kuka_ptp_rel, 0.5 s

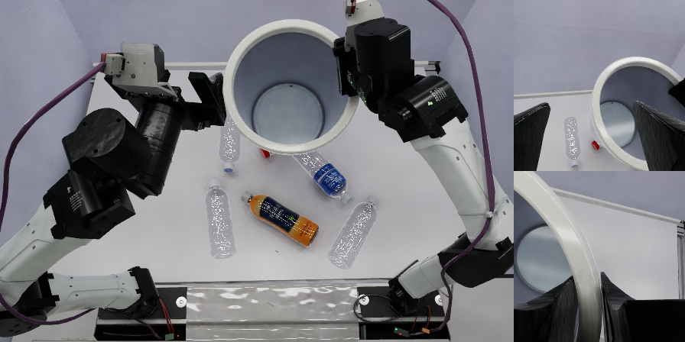R joints 35 86 113 -51 26 2, 360 -139 410, 92 10 -38, 18 -97 17, 19. L joints -63 60 90 -17 -50 0, 233 136 526, 97 -21 14, -23 -96 16, 85. Camera -169 41 945, 49 -1 -87, -1 -100 0

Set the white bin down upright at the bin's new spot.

R: PTP_REL {A1 -32.51, A2 0.86, A3 -0.82, A4 -6.78, A5 -27.64, A6 -5.84}
R: GRIP(0.0)
L: PTP_REL {A1 -0.83, A2 -0.42, A3 0.37, A4 1.54, A5 -0.29, A6 -0.26}
L: GRIP(86.1)
